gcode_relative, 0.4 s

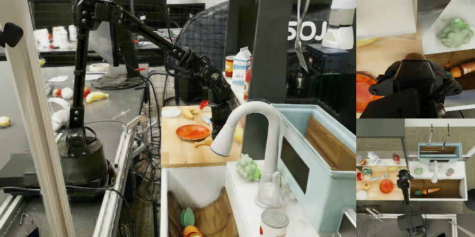R 314 68 197, 13 -2 -99, -13 -99 0, 42. Camera 196 -604 549, 3 92 -40, 100 -4 -2

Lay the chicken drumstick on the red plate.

G91 G1 X-7.9 Y24.5 Z1.0 A-0.8 B-0.4 C-4.5 S34.9
